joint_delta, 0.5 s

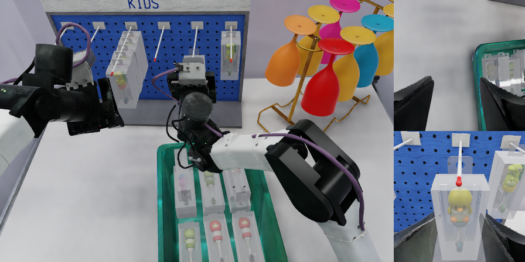R joints 47 128 86 60 47 -15, 495 36 239, 97 -3 22, -4 -100 2, 48. L joints -8 77 76 -44 5 -17, 339 227 240, 67 -19 -72, 1 -96 27, 59. Camera -122 -4 751, 65 5 -76, 2 -100 -4

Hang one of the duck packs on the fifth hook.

R500503504500500500518 L500500500500500500499
